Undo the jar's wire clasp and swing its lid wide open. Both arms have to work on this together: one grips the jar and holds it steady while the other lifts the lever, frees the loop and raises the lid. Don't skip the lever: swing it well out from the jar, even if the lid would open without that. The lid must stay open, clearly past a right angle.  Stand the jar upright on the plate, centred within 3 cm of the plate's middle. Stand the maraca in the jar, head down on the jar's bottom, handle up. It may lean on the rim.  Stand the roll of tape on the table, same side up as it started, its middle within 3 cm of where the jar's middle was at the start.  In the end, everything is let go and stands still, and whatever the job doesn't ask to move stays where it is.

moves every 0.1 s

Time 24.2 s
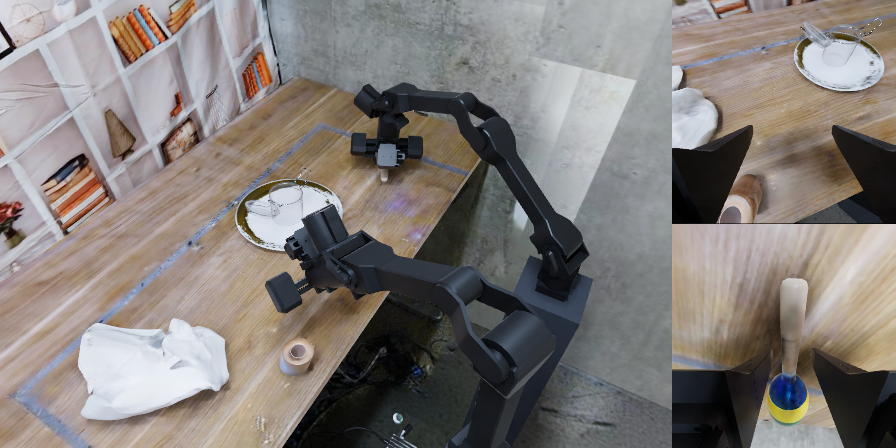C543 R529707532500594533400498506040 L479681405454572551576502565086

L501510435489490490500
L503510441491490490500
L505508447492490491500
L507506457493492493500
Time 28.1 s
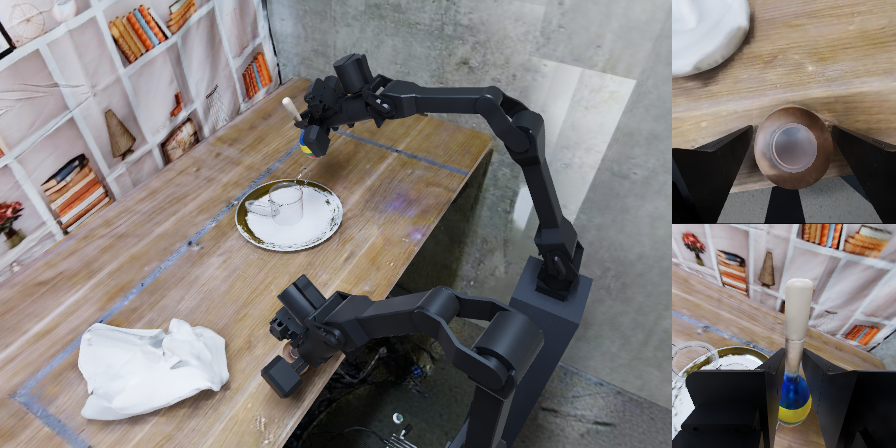C543 R472651494418543537529475592014 L477706379461587530563502578086

R471490460474502524490
R475504469484500514490
R480513479491500507490
R488515489497501502490
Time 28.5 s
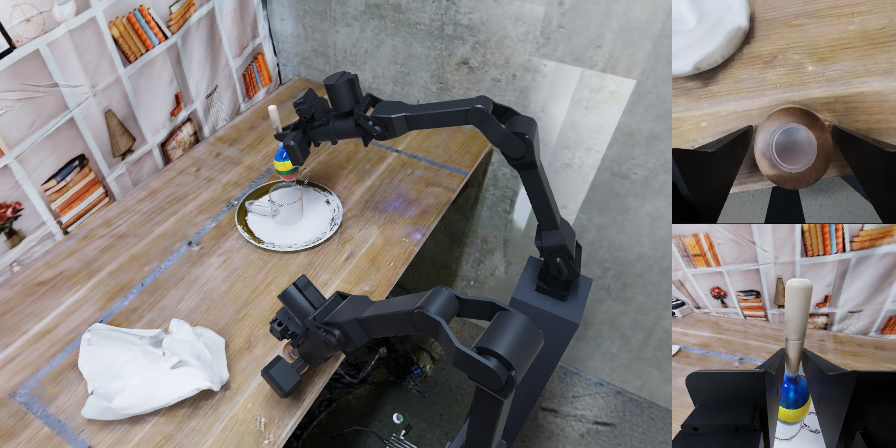C543 R463652483412535531533499595014 L477706379461587530563502578086

R492510494
R497505498
hold
hold
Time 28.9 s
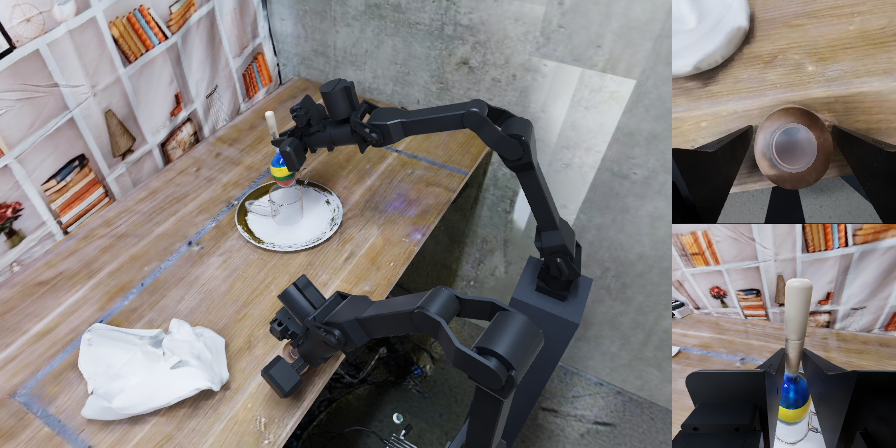C543 R462654482412535531534500594014 L477706379461587530563502578086

hold
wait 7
R500506500 L500500500500501500492
R500513500 L500500500500501500492
R500522501 L501500500500500500485
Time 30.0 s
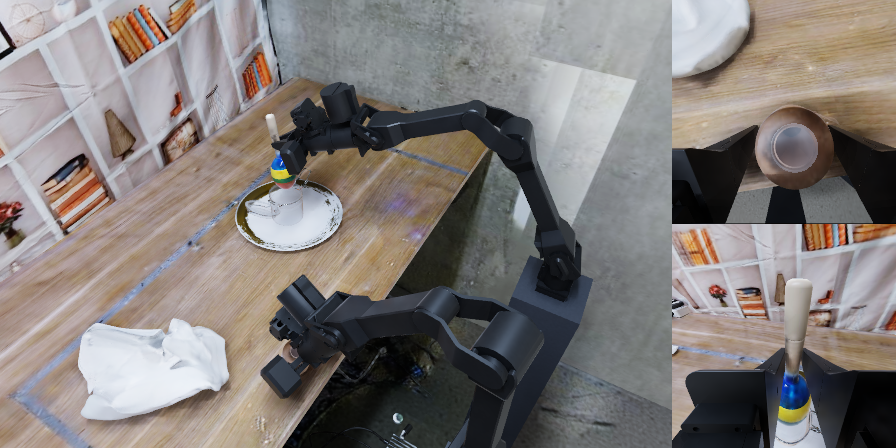C543 R462657482412535531534500594014 L477706379461587530563502577073

R500527501 L500500500500500500485
R499529501 L500500500500500500485
R499530501 L501500500500500500488
R499529501 L501494500500500500485
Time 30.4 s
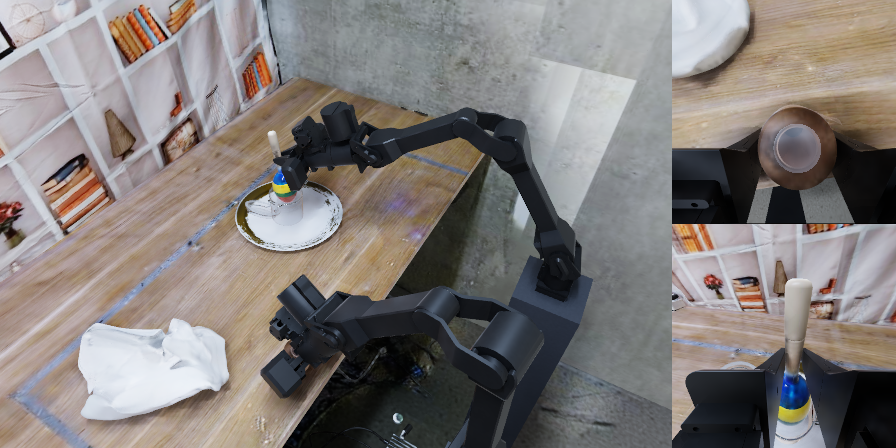C543 R462667482412535532534500594014 L477706379461587530563502577050

R499528500 L500486501500500500494
R500523501 L504476514500503500495
R500519500 L509469526500506500495
R500513500 L515477539500509500495
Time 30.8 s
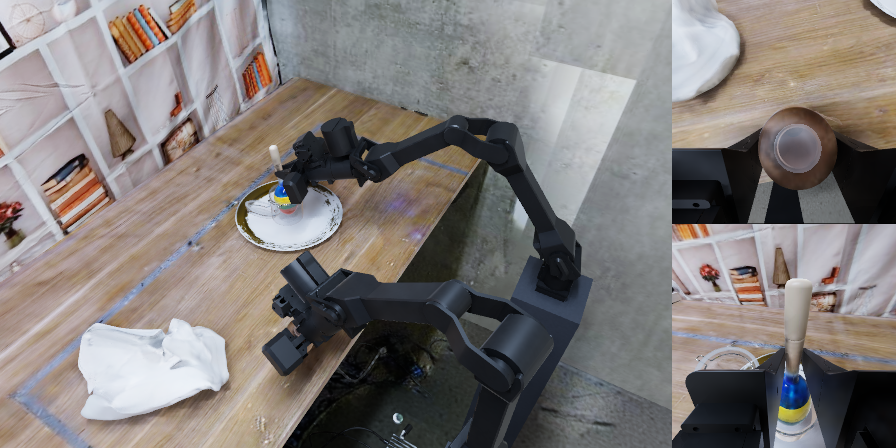C543 R462677482412535532534500594014 L480697387463587532568502574049

R500508500 L518489545500510500505
R499504500 L518495540500508500500
L516497532500506500500
L510498519500504500500
